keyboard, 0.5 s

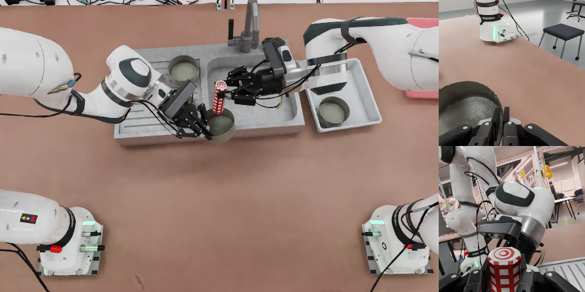R -5 722 451, -98 1 -18, -17 22 96, 38. L -40 846 363, 71 52 -48, -56 0 -83, 9. Camera 1037, -1 93 36, 100 1 0

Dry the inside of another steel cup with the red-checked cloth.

R> x38 L> a1 f1 x9
